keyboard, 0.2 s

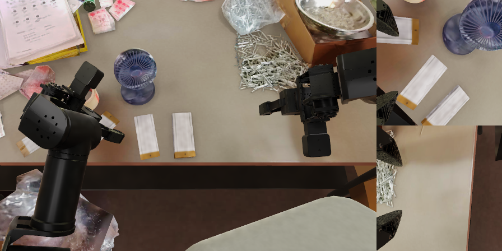R 253 693 395, -2 94 34, -100 0 -7, 77. L -214 740 368, 35 90 27, 77 -11 -63, 92. Camera 815, 0 89 45, 100 0 0

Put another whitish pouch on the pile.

L> a4 f13 w9 k6 e3 j6
